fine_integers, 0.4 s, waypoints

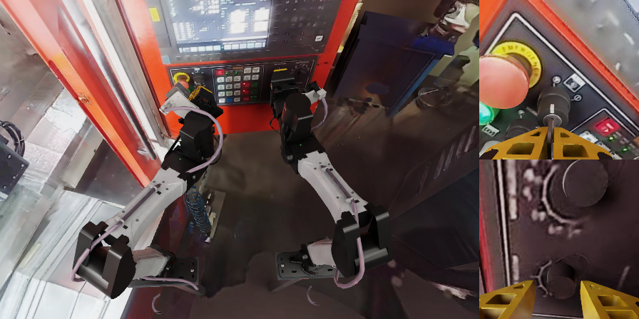R 446 -135 1394, 100 6 0, 1 -10 -100, 31. L 403 83 1399, 100 6 -2, 5 -73 68, 2. Camera -119 5 2000, 46 -3 -89, -5 -100 1
44642,-13514,139432,-13046,11170,-12410,3105,40335,8275,139895,17958,7694,18027,246

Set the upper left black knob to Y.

44876,-13850,139150,-13466,10989,-12726,1334,40409,8405,140078,17728,7747,18033,0
